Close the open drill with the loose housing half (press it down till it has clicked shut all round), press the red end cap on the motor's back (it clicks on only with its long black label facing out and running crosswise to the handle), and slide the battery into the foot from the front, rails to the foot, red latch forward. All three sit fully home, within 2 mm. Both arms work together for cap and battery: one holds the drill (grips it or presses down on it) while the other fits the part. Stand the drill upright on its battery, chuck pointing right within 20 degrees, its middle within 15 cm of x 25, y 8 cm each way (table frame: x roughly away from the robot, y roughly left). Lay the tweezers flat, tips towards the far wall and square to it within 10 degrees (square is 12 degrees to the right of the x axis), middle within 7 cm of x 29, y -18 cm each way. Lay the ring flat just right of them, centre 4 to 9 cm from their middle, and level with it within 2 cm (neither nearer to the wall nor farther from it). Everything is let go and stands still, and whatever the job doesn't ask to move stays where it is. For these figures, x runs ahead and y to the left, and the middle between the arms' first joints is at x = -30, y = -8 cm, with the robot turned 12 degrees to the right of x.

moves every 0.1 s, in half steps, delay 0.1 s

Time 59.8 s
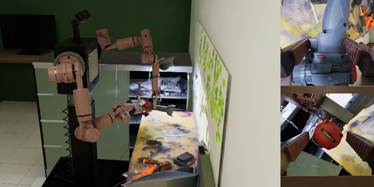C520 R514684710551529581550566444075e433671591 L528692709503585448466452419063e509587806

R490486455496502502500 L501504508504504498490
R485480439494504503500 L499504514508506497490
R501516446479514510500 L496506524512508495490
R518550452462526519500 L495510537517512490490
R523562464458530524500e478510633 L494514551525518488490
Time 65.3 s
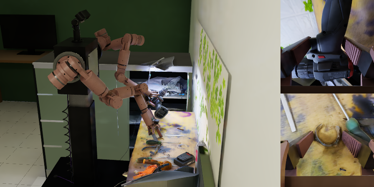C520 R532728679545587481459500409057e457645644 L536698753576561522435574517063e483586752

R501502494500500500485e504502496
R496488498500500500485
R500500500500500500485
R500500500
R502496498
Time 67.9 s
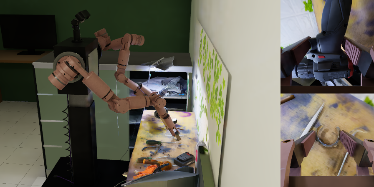C520 R559726681544587524546501411053e472646621 L536698753576561522435574517063e483586752

R498510500
hold
hold
hold
R500486498500500500516
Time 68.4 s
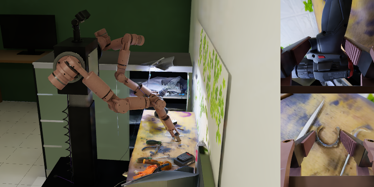C520 R559728682544587524546501411053e471646621 L536698753576561522435574517063e483586752

R502472498500500500516
R503462488504510502514
R500458480506520503500
R501466470512534503500
R500480460518548504500
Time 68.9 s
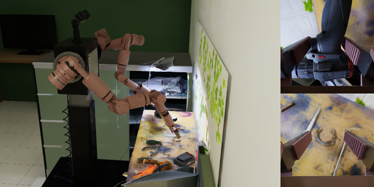C520 R558720678545587522535506406068e471648619 L536698753576561522435574517063e483586752

R500482454518552504500
R500482452519554506500
R498482454521554506500
R496482456523554506500e473522514
R496484456521554506500e474518522
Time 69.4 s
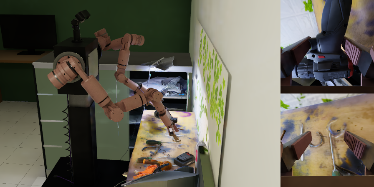C520 R558715666549586514484524404068e466654616 L536698753576561522435574517063e483586752

R496486456521554506500
R500486454520556504500
R500488454518556504500
R500490456518556504500
R500492456518556504500
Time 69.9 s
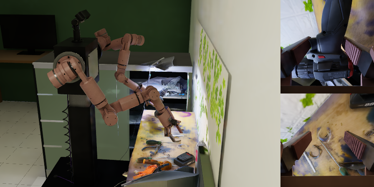C520 R558711653549587503437538433068e462656622 L536698753576561522435574517063e483586752

R500496456518554502500
R502498456518554502500
R504500455518558502500e499486536
R504502457516556501500e501482538
R504504459516554501500
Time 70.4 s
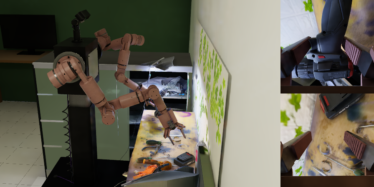C520 R559710640546589492412544483068e461654629 L536698753576561522435574517063e483586752

R506504459516556501500
R506502457516556501500
R504502457516554501500
R504502455514556501500
R506502455514554501500
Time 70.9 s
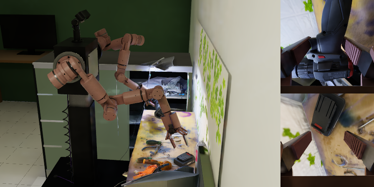C520 R560712628538591482417542538068e465648633 L536698753576561522435574517063e483586752

R505502463512542501500
R503502470510534501500
R502500482508524501500
R503498488504516500500
R503500494502508500500
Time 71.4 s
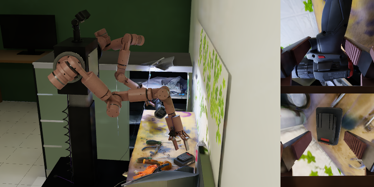C520 R560712620530593479435536567068e471643633 L536698753576561522435574517063e483586752

R502500498
hold
hold
hold
R500506502500502500513
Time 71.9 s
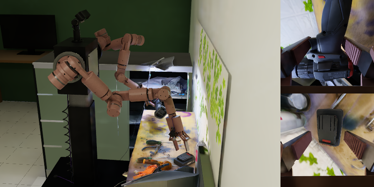C520 R561713619530593479436536568068e472642632 L536698753576561522435574517063e483586752

R502514502498502502513
R506528499498502504510
R508538499498502504500
R506540497
R509536493
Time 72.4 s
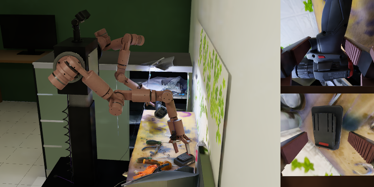C520 R562719619527594478436535569080e475639631 L536698753576561522435574517063e483586752

R507526491
R505516493
R504508498
hold
hold
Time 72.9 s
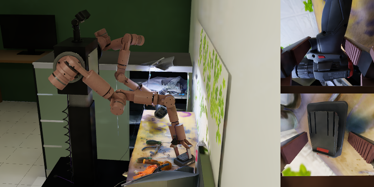C520 R563725618527594477436535569080e477638628 L536698753576561522435574517063e483586752

hold
R498500500500500502460
R498502502500500502460
R500500502502500500468
R500500500500500500472
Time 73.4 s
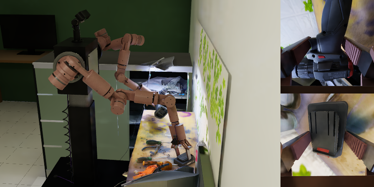C520 R563724618526594478436534569069e478637628 L536698753576561522435574517063e483586752

R498488500500500500472
R498476502500500500472
R498464502
R496452504
R490452519500484500490
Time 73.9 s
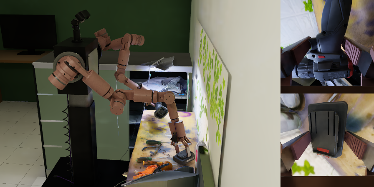C520 R562719619526594478437534570069e476639630 L536698753576561522435574517063e483586752

R483460534500468500490
R472482549502456500490
R469496559502448500490
R465504561502448500490
R467504561502446500490
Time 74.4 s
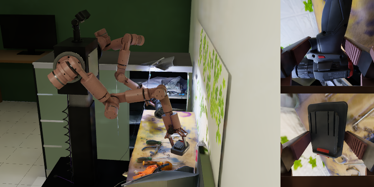C520 R556712630532594490415534541069e467647633 L536698753576561522435574517063e483586752

R465502561500444500490
R465504559500446500490
R465504561502444500490
R465504561502444500490
R465502557500446500490
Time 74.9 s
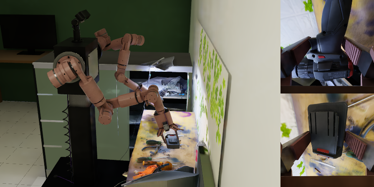C520 R547712647533594509406534492069e459654632 L536698753576561522435574517063e483586752

R465502557500446500490e494506497
R467504559500446500490e500502498
R465502561500444502490
R465502559500444500490
R467502557502446500490
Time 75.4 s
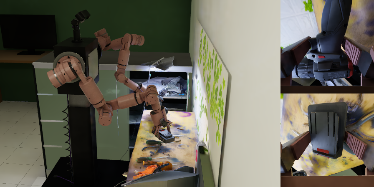C520 R538713664524594526424534445069e459655630 L536698753576561522435574517063e483586752

R467502557502444502490
R467500559500444500490
R467500559500446500490
R465502559500444500490
R465502557500446500490
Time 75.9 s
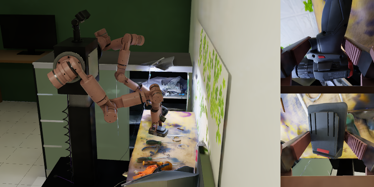C520 R528713680507593535463535414069e464651629 L536698753576561522435574517063e483586752

R467502555500448502490
R472512547500456502490
R479522538502464500490
R488536519500480500490
R496542504
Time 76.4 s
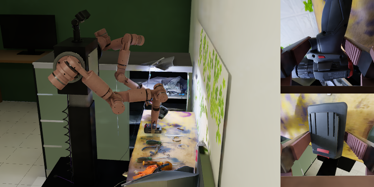C520 R521717692492593536500536407069e470643633 L536698753576561522435574517063e483586752

R498536500
R498526500
R500520498
R500518498
R498510500
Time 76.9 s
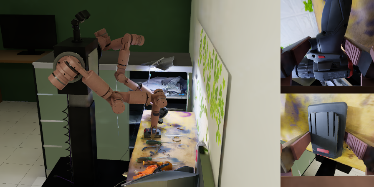C520 R521725693492593536502536407069e471642633 L536698753576561522435574517063e483586752

hold
hold
hold
R500498498500500500514
R500496498500500500513
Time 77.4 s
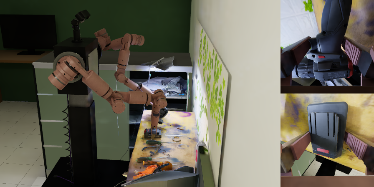C520 R521725693492593536502536407069e471642633 L536698753576561522435574517063e483586752

R499486492500500502512
R501474488500500502505
R499474488497504486500
R491476493492506475500
R478492500488506461500
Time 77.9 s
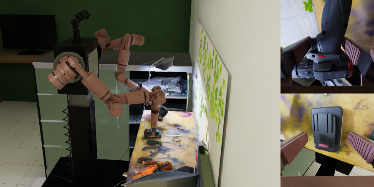C520 R521720691498594534502534406080e465648631 L536698753576561522435574517063e483586752

R476504506486508451500
R467510509485508449500
R469506509485508447500
R466508507485510447500
R464508507485508445500
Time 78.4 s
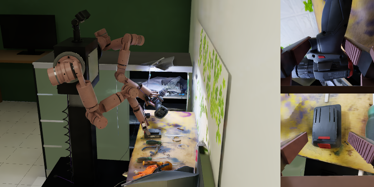C520 R516720691546587519505519402080e439665629 L536698753576561522435574517063e483586752

R464510507484506451500
R468510507484508453500
R473506508486506461500
R477506508489502469500
R486504505492502479500
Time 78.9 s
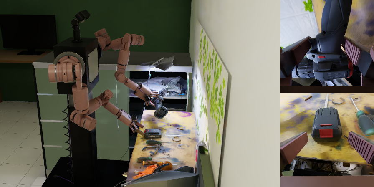C520 R509721692579561504502504400080e420668629 L536698753576561522435574517063e483586752

R488504503495502488500
R494502501
hold
hold
hold
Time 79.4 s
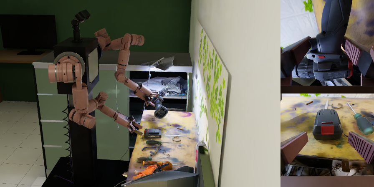C520 R508722693584554501501501400080e418667631 L536698753576561522435574517063e483586752

R508506499
R516510499500498500500
R522512498
R526516498
R524514502
R524512504
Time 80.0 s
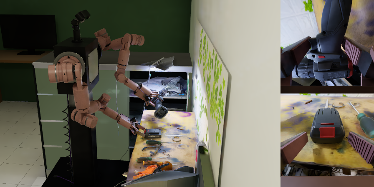C520 R512725693584554502502500400080e421666631 L536698753576561522435574517063e483586752

R518508502e524498500
R516508501e524500496
R510504499
hold
hold
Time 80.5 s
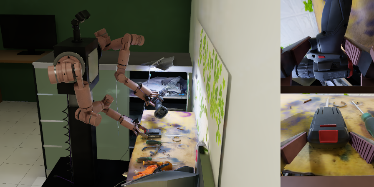C520 R516727693584554502502500400080e426666632 L536698753576561522435574517063e483586752

hold
hold
R500500500500498500465
R500500498500498498465
R500500498500500498470
R500500500500500500470
